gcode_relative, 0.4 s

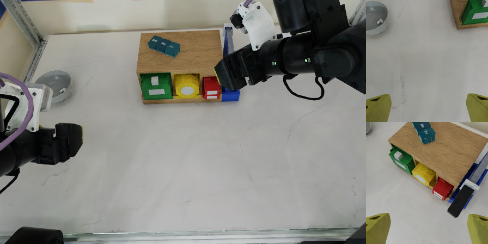R 334 -77 248, 58 47 -66, 59 -80 -5, 70. L 216 281 201, 70 -7 -71, -11 -99 -1, 69. Camera -41 14 619, 54 4 -84, -1 -100 -5

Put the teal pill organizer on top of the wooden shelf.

T1 G91 G1 X-12.3 Y-11.7 Z5.7 A-1.2 B0.1 C-2.3 S70.3
T2 G91 G1 X0.0 Y0.0 Z0.0 A0.0 B0.0 C0.0 S69.9
